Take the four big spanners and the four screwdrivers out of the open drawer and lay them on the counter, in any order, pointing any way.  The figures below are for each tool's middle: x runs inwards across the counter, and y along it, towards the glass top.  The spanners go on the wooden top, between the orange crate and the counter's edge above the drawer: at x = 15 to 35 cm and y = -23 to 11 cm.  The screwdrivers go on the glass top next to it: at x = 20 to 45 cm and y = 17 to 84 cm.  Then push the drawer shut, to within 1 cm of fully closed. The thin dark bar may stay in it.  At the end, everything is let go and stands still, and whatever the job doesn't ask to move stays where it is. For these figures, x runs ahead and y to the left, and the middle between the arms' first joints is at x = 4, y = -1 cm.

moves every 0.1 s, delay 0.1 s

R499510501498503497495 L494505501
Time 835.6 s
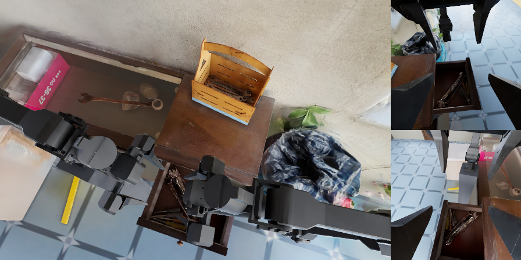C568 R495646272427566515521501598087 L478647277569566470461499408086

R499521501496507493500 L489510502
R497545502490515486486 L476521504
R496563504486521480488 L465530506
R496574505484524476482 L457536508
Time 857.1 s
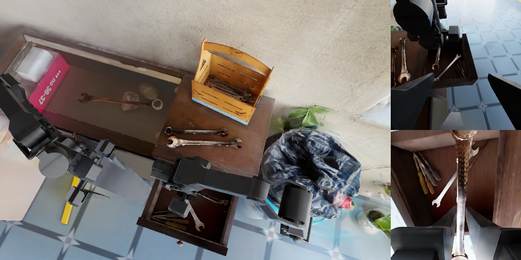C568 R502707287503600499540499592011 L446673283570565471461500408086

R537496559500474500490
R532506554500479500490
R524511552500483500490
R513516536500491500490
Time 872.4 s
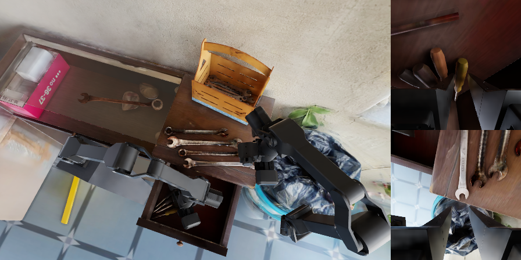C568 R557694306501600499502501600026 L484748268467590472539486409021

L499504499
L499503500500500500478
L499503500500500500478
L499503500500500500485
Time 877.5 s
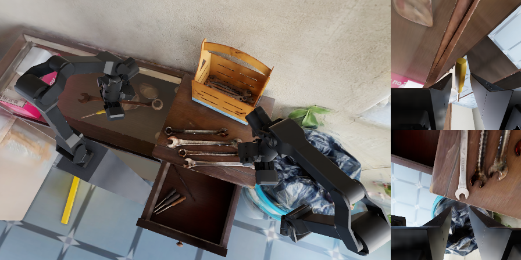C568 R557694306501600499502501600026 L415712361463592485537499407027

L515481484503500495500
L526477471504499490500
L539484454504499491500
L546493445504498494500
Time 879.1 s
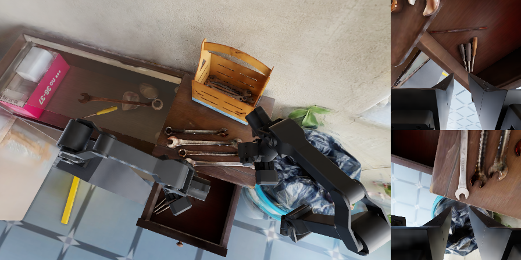C568 R557694306501600499502501600026 L480711283483598503548511413022

L517554481503498496500
L510557489
L503552497
L500546500
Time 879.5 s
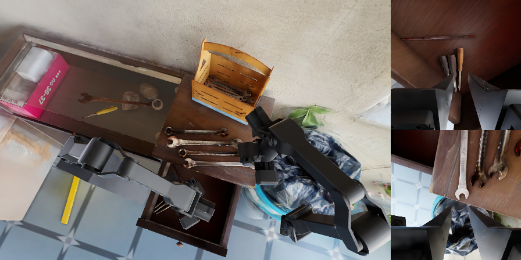C568 R557694306501600499502501600026 L486730276487599507550512414022

L499531501
L499519500
L500507500
L500503501
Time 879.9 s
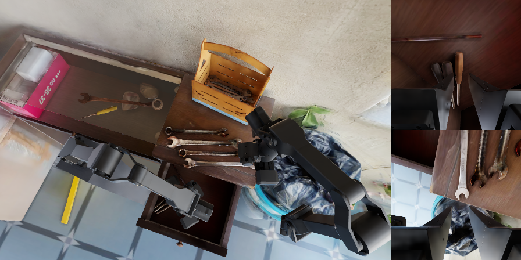C568 R557694306501600499502501600026 L485743276487599507550512414022

hold
hold
L504504501
L507507503
L506509502
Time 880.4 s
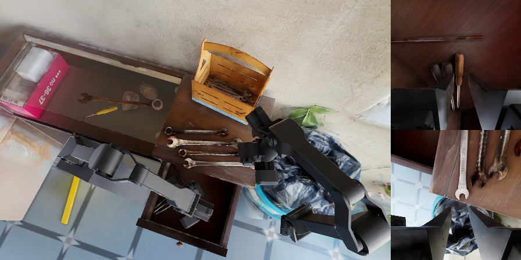C568 R557694306501600499502501600026 L486744276487599507550512414022

L501510500
L499508500
L500505500
L501503499
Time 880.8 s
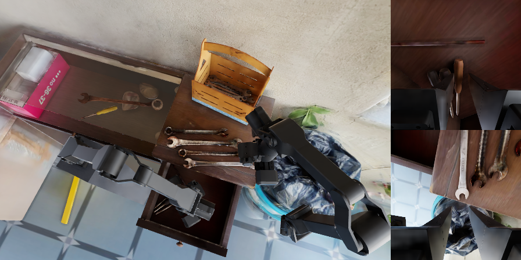C568 R557694306501600499502501600026 L487748276487599507550512414022

L501504497
L501505498
L500506499
L500504499
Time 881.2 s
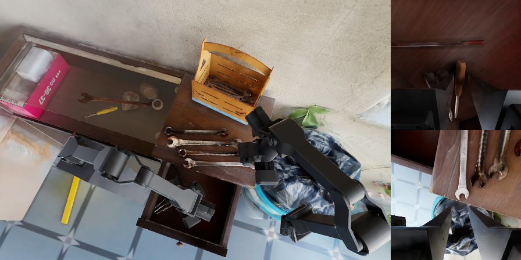C568 R557694306501600499502501600026 L487749276487599507550512414022

L499502500
L499502500500499500478
L500502500500499500478
L499501501500500500487
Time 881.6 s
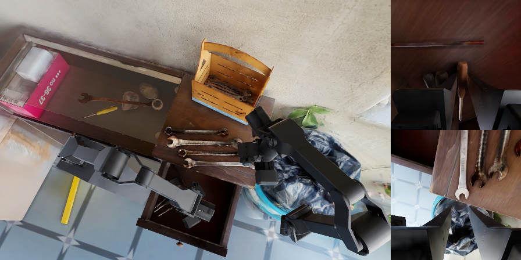C568 R557694306501600499502501600026 L487750276488599507550512415013

L499501500500500500488
L500501500500500500488
hold
hold
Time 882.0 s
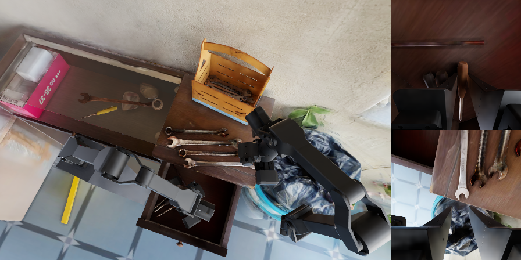C568 R557694306501600499502501600026 L487750276488599507551512415012

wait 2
L501498500
L501494501
L503481500
L504470499
L504458497
L502451498
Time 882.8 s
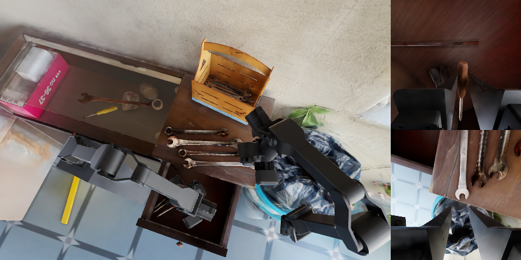C568 R557694306501600499502501600026 L488742276488599507551512415012

L501445504499502499490
L499442509499503499490
L496446523498505499490
L493451534497505499490
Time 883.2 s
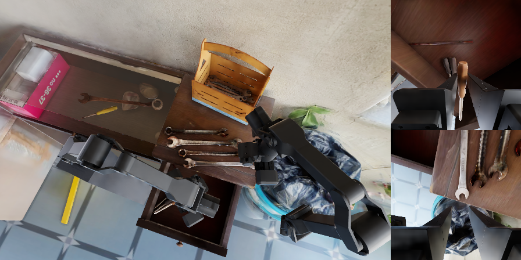C568 R557694306501600499502501600026 L489720278489599506549511413012

L485464552498505499490
L480473562498504499490
L471482567498503500490
L467486565498503499490
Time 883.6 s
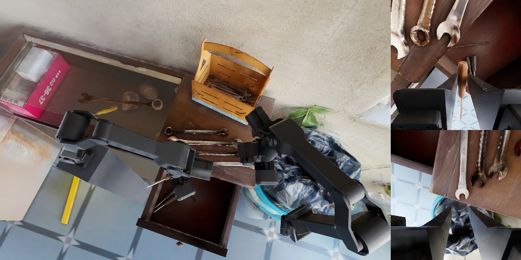C568 R557694306501600499502501600026 L482706299490599502543507410012

L458493559
L453497554499502499490
L450500551499502500490
L451500550
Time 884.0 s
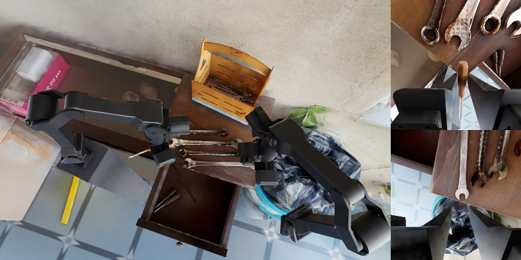C568 R557694306501600499502501600026 L465703323491600500541503409012

L451501550500502499490
L451500550
L453502548499502500490
L454504547
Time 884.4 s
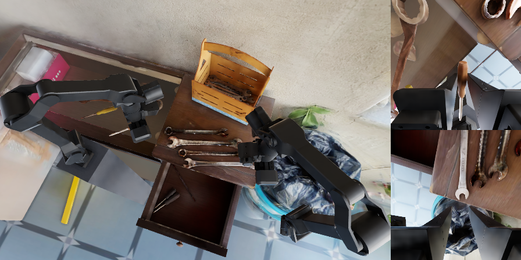C568 R557694306501600499502501600026 L448703340492600498540501408012

L462512538
L470518530500501499490
L483521518
L490520511
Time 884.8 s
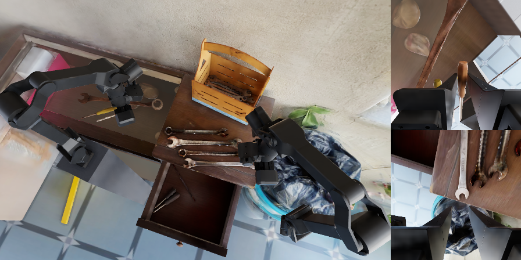C568 R557694306501600499502501600026 L432708357493600497538500408012

L497513504
L499507501
L501503500
hold
